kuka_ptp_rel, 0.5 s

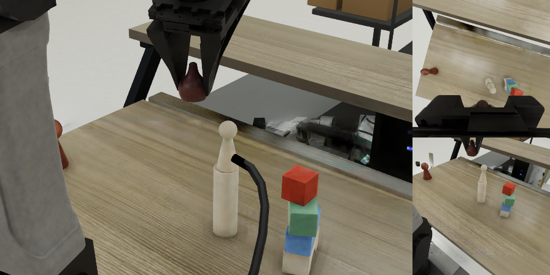R joints 13 86 87 -72 -2 -3, 275 65 201, 30 9 -95, 27 -96 -1, 28. Camera -209 -357 472, 68 57 -47, 64 -77 0

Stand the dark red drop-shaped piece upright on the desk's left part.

PTP_REL {A1 9.82, A2 -1.18, A3 -7.75, A4 6.21, A5 2.36, A6 6.21}
GRIP(0.0)
